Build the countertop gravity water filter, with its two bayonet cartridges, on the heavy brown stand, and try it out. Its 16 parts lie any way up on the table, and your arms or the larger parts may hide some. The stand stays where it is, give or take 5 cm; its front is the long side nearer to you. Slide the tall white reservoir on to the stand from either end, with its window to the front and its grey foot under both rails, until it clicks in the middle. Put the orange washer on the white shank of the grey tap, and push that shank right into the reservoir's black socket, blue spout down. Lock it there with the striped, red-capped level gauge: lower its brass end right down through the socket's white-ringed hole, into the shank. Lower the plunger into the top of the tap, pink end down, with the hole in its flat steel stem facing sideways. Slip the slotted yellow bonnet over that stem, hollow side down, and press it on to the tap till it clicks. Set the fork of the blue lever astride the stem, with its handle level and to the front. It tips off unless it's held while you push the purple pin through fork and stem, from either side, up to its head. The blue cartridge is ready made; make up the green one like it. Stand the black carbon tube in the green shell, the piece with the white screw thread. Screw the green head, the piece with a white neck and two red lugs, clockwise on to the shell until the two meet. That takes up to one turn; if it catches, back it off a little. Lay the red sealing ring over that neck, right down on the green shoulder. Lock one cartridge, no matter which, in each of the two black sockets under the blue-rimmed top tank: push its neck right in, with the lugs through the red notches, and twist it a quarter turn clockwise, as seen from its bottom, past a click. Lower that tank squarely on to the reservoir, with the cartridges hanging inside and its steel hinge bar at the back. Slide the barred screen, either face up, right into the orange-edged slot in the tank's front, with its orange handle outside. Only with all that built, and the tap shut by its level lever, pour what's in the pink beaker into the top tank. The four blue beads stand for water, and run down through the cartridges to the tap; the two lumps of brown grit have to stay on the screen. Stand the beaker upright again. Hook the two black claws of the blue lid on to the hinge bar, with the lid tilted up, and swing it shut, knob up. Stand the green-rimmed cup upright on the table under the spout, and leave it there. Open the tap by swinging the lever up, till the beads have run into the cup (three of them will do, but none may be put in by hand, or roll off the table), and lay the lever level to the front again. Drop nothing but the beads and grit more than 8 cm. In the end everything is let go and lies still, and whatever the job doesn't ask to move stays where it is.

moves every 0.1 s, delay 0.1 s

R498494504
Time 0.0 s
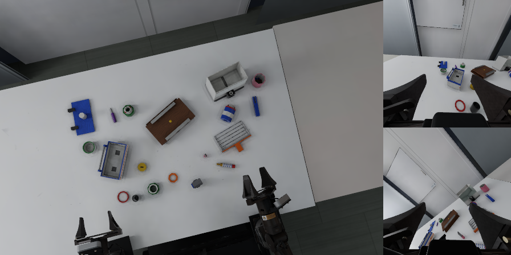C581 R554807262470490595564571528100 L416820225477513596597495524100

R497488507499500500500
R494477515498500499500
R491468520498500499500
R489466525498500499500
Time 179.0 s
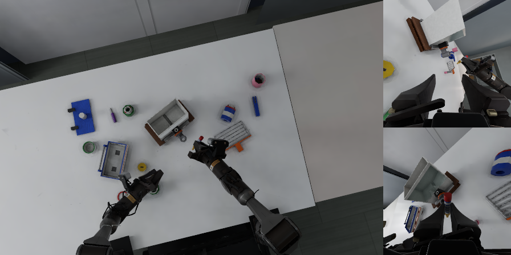C581 R504839290451560564580559506013 L469843264565530570547412494060

R479484517522488493500
R478484516522489493500
R478485516523489493500
R478485515523489492500
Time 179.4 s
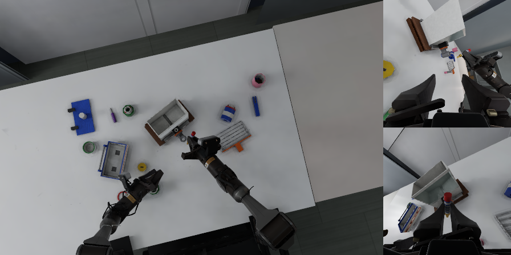C581 R498836295447550568583549529013 L469843264565530570547412494060

R479487515523490492500
R479487515524490492500
R480489514524491491500
R481491513524491491500
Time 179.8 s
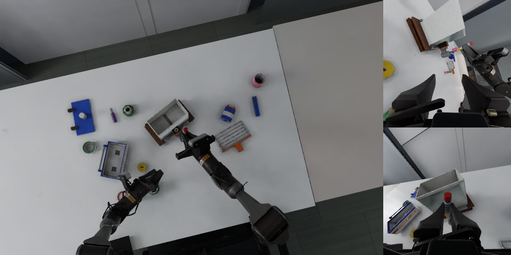C581 R492834300443540572582532547013 L469843264565530570547412494060

R483495511523491489500
R485499510522492489500
R489499507517494492500
R493500504512497496500
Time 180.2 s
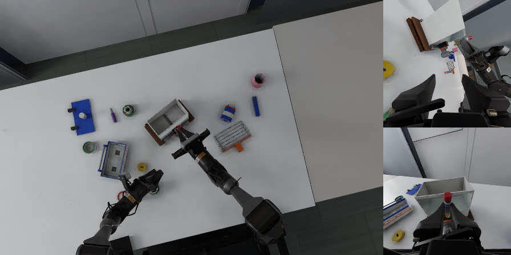C581 R488834303440532574579511560013 L469843264565530570547412494060

R495501503508498498500
R496503502506498499500
R497505502505499499500
R498505501505499499500
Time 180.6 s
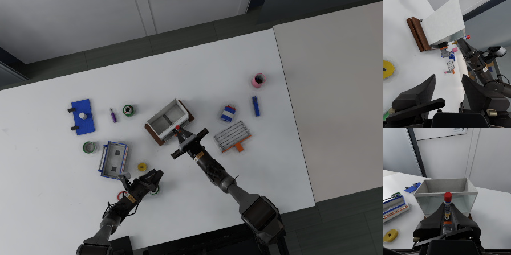C581 R486836304439529574578505562013 L469843264565530570547412494060

R498506501505499498500
R499503501504499499500
R499502500504499499500
R500500500503499500500
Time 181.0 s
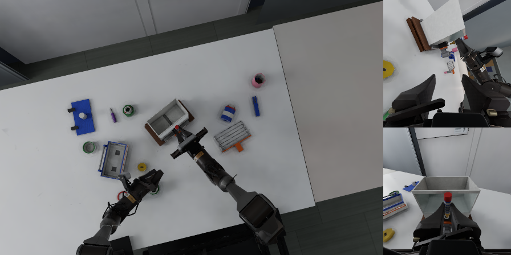C581 R486838304439529574578502563013 L469843264565530570547412494060

R500499500503499500500
hold
hold
hold
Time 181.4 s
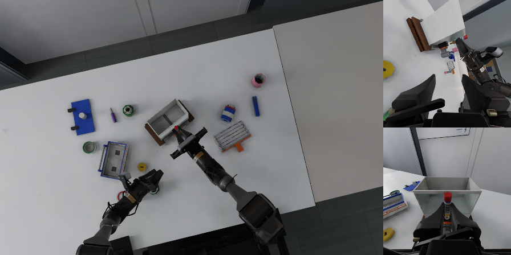C581 R485837304439528574577501564013 L469843264565530570547412494060

hold
hold
hold
hold
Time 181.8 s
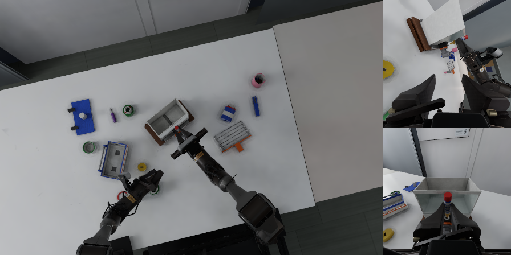C581 R486837304438527574577501564013 L469843264565530570547412494060

hold
hold
R498503500
R497505501500500499500
R497506502
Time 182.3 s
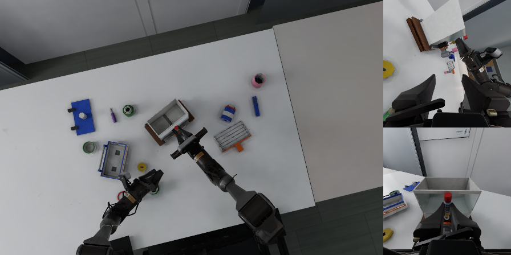C581 R486838304438527574577500564013 L469843264565530570547412494060

R497505503500500499500
R497501503
R497498503
R497498502
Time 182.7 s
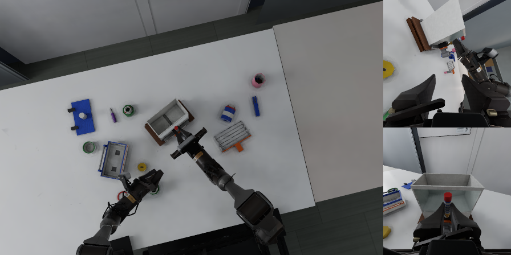C581 R485840304439528574577499564013 L469843264565530570547412494060

R498498502
R498498502
R498498502
R498498502
R498498502
R498498501
R499498501
R499498501
R499498501
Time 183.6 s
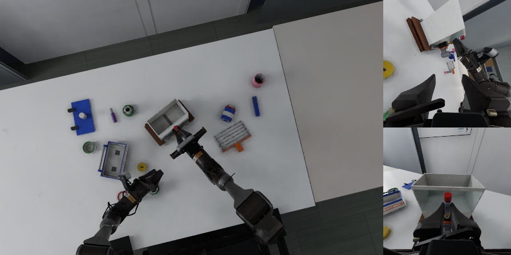C581 R485840304438528574577499564013 L469843264565530570547412494060

R499498501
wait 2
R500499502
R500499502
R500501501
R500504501
R500505501
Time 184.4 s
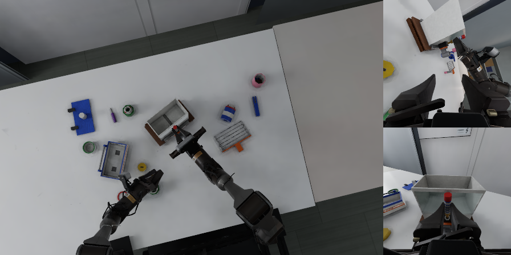C581 R484840305438527574577499564013 L469843264565530570547412494060

R500505501
R500504501
R500503500
R500503500
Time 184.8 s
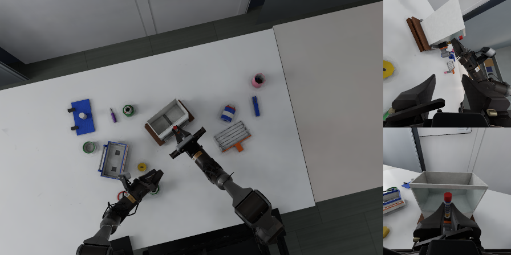C581 R484842305439529574577499564013 L469843264565530570547412494060

R501503500
R501502500
hold
hold
